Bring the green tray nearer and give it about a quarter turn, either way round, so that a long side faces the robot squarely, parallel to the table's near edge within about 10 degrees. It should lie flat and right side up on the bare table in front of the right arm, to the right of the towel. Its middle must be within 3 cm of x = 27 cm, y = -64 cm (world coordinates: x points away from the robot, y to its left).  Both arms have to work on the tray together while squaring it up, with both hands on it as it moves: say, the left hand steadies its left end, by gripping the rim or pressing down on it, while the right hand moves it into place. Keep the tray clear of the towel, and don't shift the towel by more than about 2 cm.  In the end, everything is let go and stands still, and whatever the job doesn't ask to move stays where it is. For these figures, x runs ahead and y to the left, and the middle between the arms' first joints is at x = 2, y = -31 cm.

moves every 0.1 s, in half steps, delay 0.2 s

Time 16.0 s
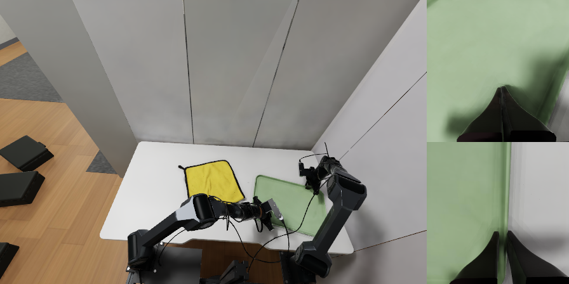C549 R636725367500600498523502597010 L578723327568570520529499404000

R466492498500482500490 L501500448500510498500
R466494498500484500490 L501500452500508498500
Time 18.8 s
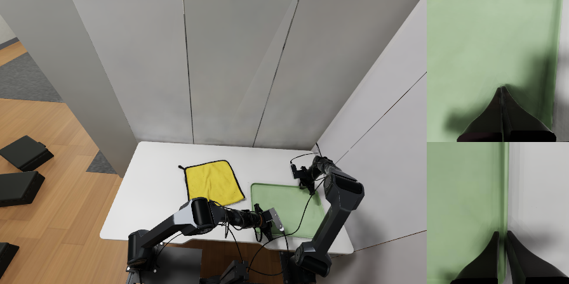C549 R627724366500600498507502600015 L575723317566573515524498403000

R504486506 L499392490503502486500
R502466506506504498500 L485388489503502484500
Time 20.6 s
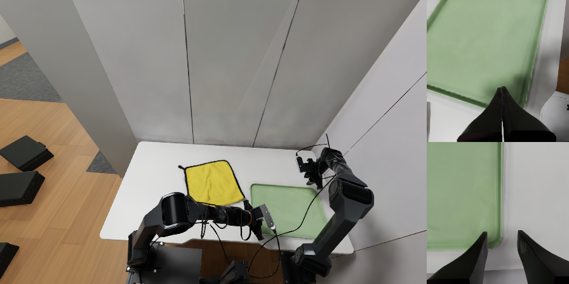C549 R627703366503600504506496600036 L560706315563576517525500403000

R505492512 L526448495501504482500
R505494510 L522454495501504484500
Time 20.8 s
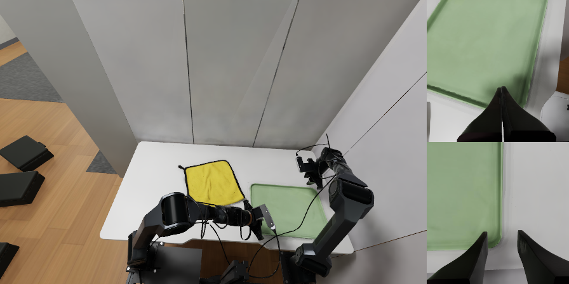C549 R627703366503600504507496600036 L560704315565574517525500403000

R505496510 L516470497501502488500
R502498506 L510484497500500494500
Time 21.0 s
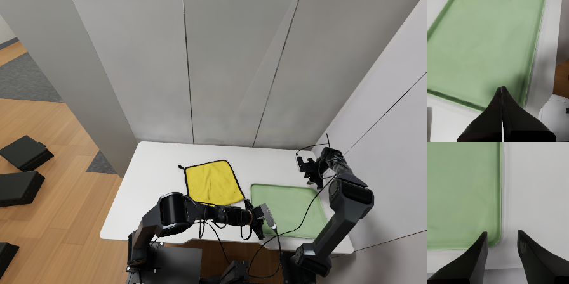C549 R628703366503600504507495600036 L562702314568572516524499403000

R502498504 L506492500
L504496500
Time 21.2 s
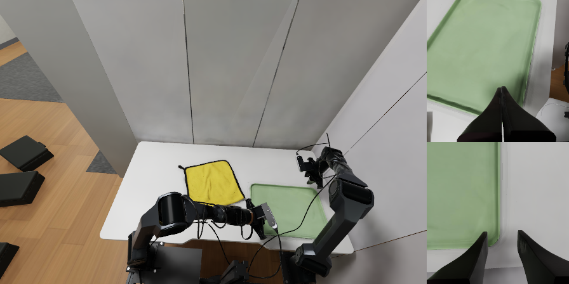C549 R628702367504600505507495600036 L563700314569570516524498403000

hold
hold
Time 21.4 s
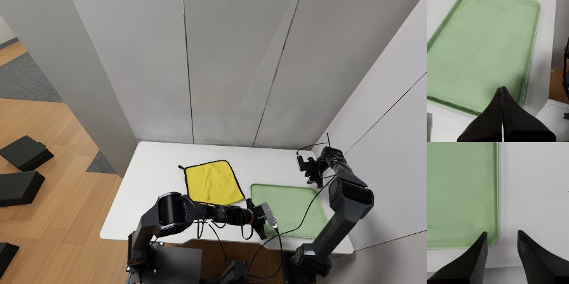C549 R628702367504600505507495600036 L563700314570570516524498403000

hold
hold
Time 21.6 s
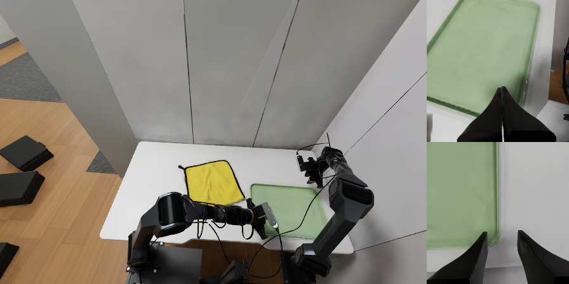C549 R628702367504600505507495600036 L563700314570570516524498403000

hold
L498502502
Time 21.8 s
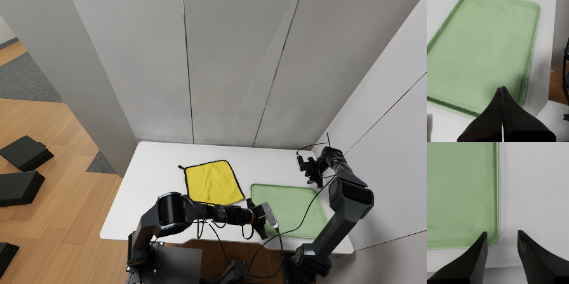C549 R628702367504600505507495600036 L563699314570570516524498403000

L498502502
hold
hold
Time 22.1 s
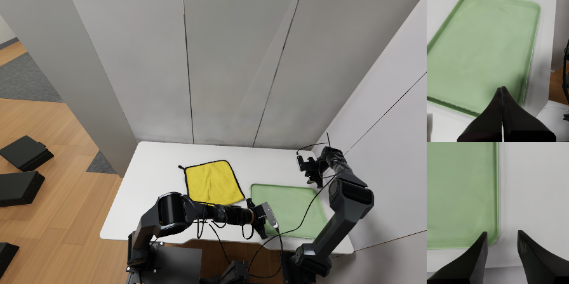C549 R628702367504600505507495600036 L563700314570570516524498403000

hold
hold
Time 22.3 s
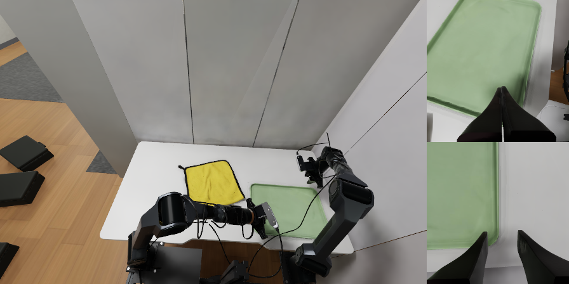C549 R628702367504600505507495600036 L563700314569570516524498403000

hold
hold
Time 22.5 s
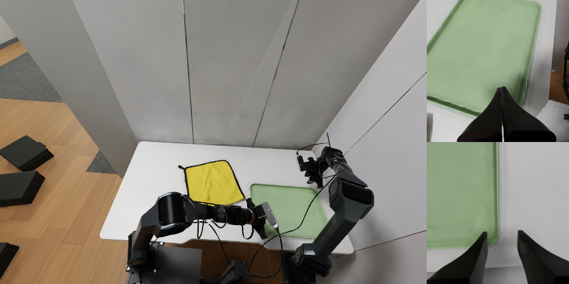C549 R628702367504600505507495600036 L563700315569570516524498403000

hold
hold
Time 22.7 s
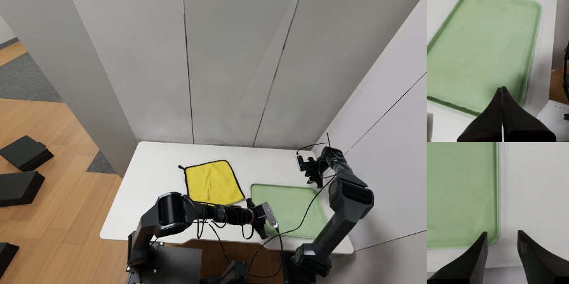C549 R628702367504600505507495600036 L563700315569570516524498403000

done
